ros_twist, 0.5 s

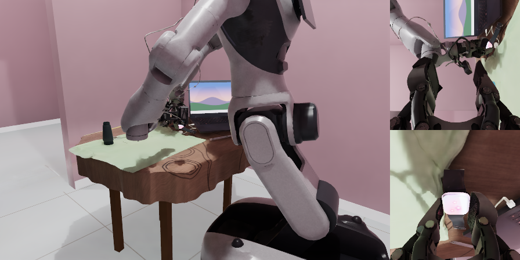R 401 -110 42, 5 -20 -98, -4 -98 20, 36. L 270 138 183, 3 -100 0, 0 0 -100, 49. Camera -357 1076 424, 47 -84 -27, -87 -49 1

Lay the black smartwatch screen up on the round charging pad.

right_twist: {linear: {x: 0.001, y: -0.007, z: -0.023}, angular: {x: 0.00, y: 0.00, z: 0.00}}
right_gripper: {position: 0.000}
left_twist: {linear: {x: 0.000, y: 0.000, z: 0.000}, angular: {x: 0.00, y: 0.00, z: 0.00}}
left_gripper: {position: 0.049}
